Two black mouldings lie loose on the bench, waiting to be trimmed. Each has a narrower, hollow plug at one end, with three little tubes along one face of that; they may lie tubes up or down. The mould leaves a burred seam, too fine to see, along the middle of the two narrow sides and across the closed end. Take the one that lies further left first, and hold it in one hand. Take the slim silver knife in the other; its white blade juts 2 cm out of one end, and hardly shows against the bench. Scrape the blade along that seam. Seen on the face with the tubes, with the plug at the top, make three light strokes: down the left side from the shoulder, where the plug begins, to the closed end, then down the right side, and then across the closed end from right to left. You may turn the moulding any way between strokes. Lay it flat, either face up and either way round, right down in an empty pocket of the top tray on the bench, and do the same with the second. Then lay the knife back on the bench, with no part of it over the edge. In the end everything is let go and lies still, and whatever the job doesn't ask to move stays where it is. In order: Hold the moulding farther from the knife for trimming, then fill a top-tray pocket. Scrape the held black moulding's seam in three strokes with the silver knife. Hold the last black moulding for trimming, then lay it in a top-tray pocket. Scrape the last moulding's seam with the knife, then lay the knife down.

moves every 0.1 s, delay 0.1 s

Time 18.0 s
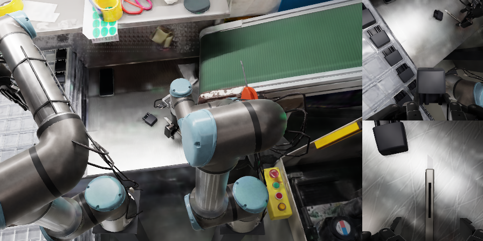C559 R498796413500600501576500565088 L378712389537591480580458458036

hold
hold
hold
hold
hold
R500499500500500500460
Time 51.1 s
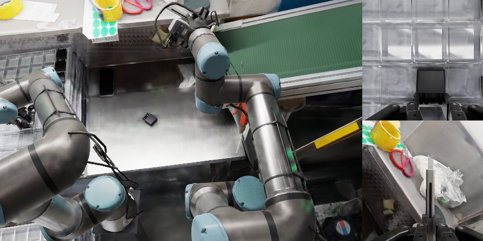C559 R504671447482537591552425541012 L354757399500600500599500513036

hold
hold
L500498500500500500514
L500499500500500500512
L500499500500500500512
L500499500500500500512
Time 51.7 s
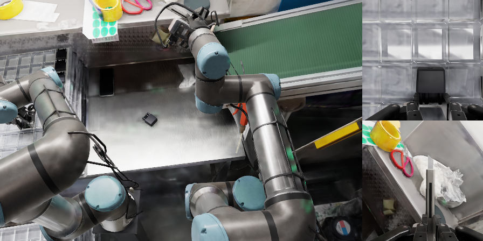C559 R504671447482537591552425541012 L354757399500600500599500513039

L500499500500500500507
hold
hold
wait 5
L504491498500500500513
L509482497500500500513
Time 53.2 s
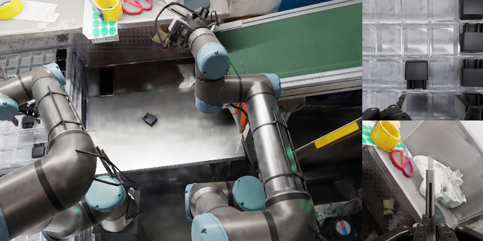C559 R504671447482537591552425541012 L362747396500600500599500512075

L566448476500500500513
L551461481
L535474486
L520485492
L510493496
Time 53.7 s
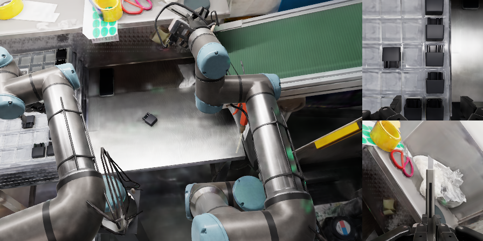C559 R504671447482537591552425541012 L378733390500600500599500512088

L504497498
hold
L497502501
L496502502
L496502502
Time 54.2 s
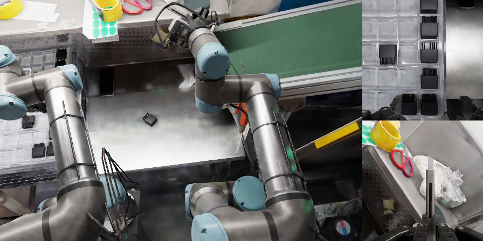C559 R504671447482537591552425541012 L381731389500600500599500512088

L496502502
L498501501
L499501501
hold
hold
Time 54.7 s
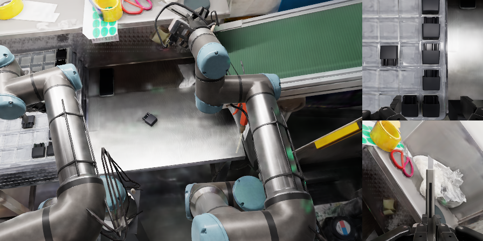C559 R504671447482537591552425541012 L380732390500600500599500512088

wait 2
L502501501500502500500
L505504508500506500500
L509509517500514500500
L515516529500523500500
L523522541500532500500
L532529551500541500500
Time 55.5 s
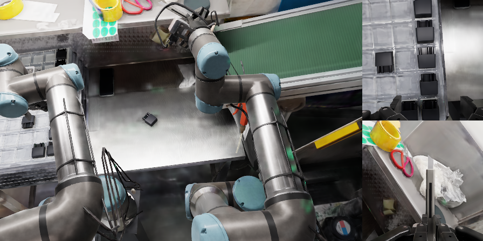C559 R504671447482537591552425541012 L382734393500600500600500503088

L541535559500549500500
L552541564499556500500
L562546567499562500500
L572549567499567500500
L581553564500571500500
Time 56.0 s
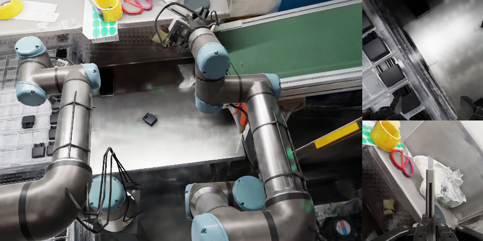C559 R504671447482537591552425541012 L395744411500600500588500453088

L589555558500574500500
L595556551500575500500
L598556543500574500500
L599555534500573500500
L598553525500570500500
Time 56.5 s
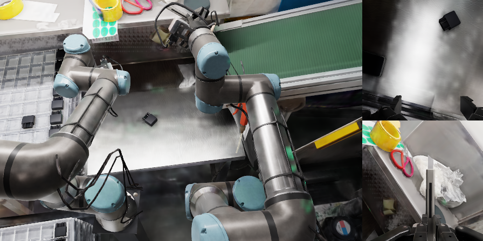C559 R504671447482537591552425541012 L421760429500600500531500405088

L594551516500566500500
L587547509499561500500
L578542503499554500500
L567536499499546500500
L554529497500537500500
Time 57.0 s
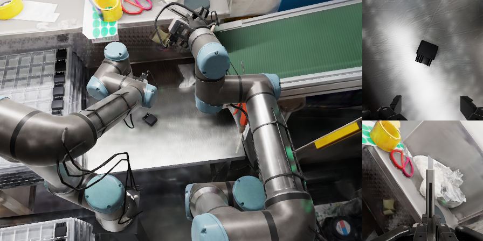C559 R504671447482537591552425541012 L448774434500600500466500406088

L539521496500527500500
L525514497500518500500
L514508498500510500500
L507505499500505500500
L503503499
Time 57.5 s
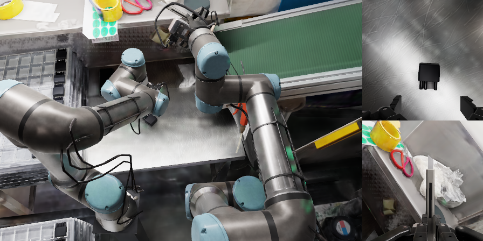C559 R504671447482537591552425541012 L459780433500600500442500419088

L501502499
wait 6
L501514501500501500500
L501539500500503500500
L501552499500503500500
L501546499500503500500
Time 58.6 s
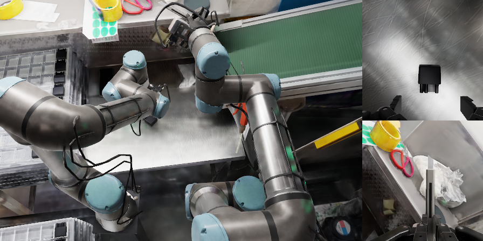C559 R504671447482537591552425541012 L460784433500600500440500420088

L500533498
L500518499
L500509499
L500504500
hold
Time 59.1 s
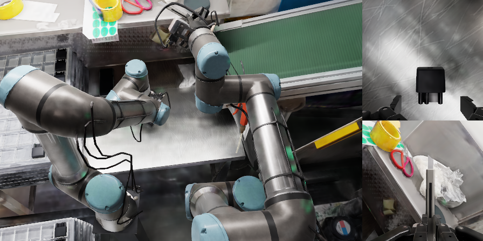C559 R504671447482537591552425541012 L460794433500600500438500421088

hold
hold
hold
hold
L500499500500500500460
L500499500500500500460
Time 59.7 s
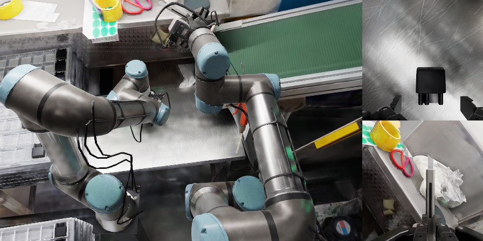C559 R504671447482537591552425541012 L460794433500600500438500421088

L500499500500500500460
hold
L500499500500500500460
L500499500500500500460
L500500500500500500460
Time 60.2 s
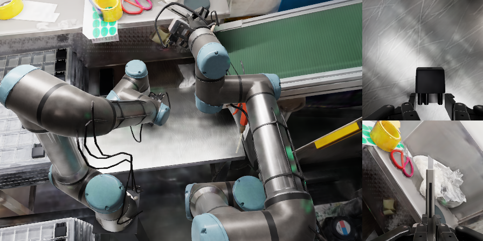C559 R504671447482537591552425541012 L460794433500600500438500421047

L501500501500500500460
L501500501500500500464
L501500500500500500464
L500501500500500500464
hold
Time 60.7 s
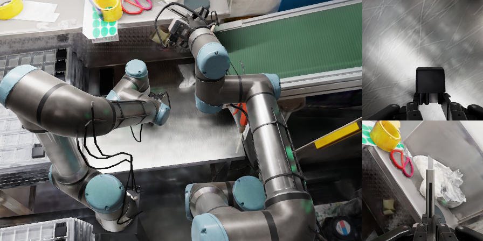C559 R504671447482537591552425541012 L460794433500600500438500421037

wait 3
L499495496499499500490
L499491493498498500490
L497481487494491499490
L496473482491484498490
L495466479487478497490
L493463476485474496490
L492461475484472496490
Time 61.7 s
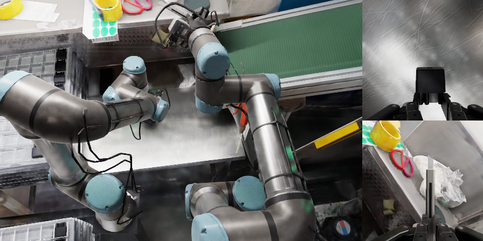C559 R504671447482537591552425541012 L459789429502600493447495415037

L491460474483471496490
L490459474483470496490
L489459474483470496490
L488459474483470496490
L488460475483470496490
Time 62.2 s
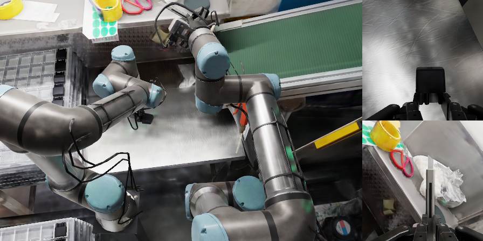C559 R504671447482537591552425541012 L456777421510597477474481405037

L487460475483470496490
L486460475482470496490
L485460475482471496490
L484460476482471496490
L483461476483471496490
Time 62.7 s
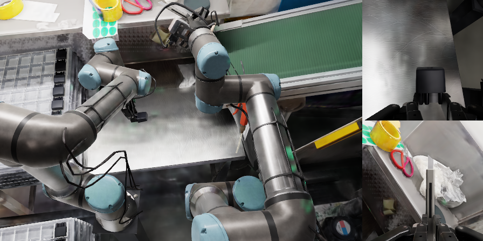C559 R504671447482537591552425541012 L452766413523591465502464407037

L482461476483470497490
L482462476483470497490
L481462477483470496490
L481462477483470496490
L480462477483470496490
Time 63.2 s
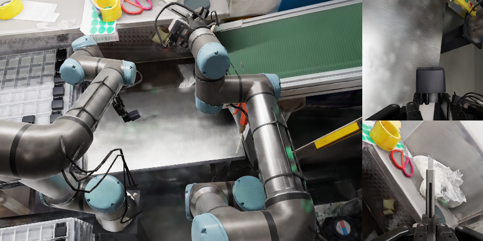C559 R504671447482537591552425541012 L447755406538583459528447420037

L479462477482470496490
L479462478482470496490
L478463478482470496490
L478463478483471496490
L477464478483471496490
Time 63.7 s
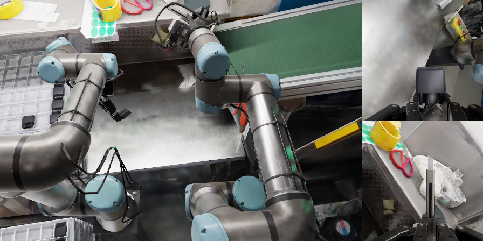C559 R504671447482537591552425541012 L441744399554573458547433443037

L476464479483471496490
L482472484487477497490
L487480489491484498490
L493488494495491499490
L496493497498496499490
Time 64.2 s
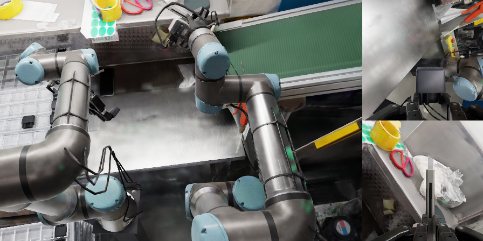C559 R504671447482537591552425541012 L435735394567565463556424468037

L498496499
L499498499
hold
hold
hold
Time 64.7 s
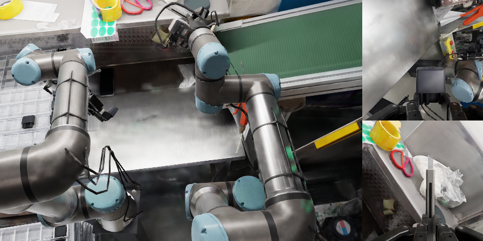C559 R504671447482537591552425541012 L434734393568564464557423470037

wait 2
R486526496494495501490
R450588478479485505490
R451588478479485505490
R415653443462475510490
R431625448468480509490
R446598456475485507490
R431630419463480509490
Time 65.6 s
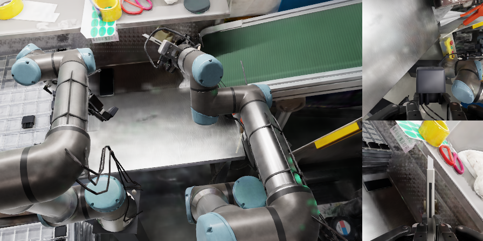C559 R487701438464556575547442566012 L434734393568564464556423470037

R447601433471484507490
R458580444476487506490
R452598416469485507490
R464574433475489506490
R465576425474488506490
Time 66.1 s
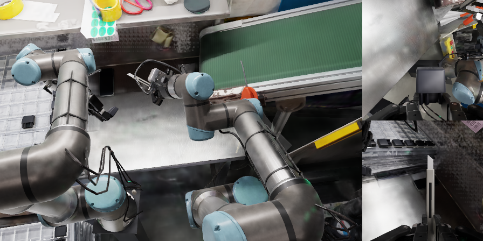C559 R472730420450571549538467586012 L434734393568564464557423470037

R476553444481492504490
R485535462487494502490
R491520477493497501490
R495510488496498501490
R497505494
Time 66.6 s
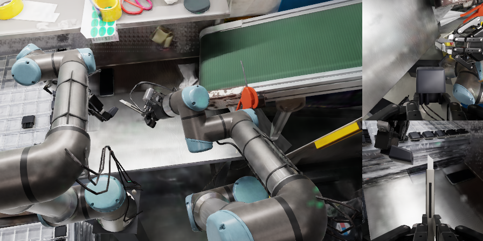C559 R465745404443576531532485594012 L434734393568564464557423470037

R499503497
R499502498
hold
hold
hold
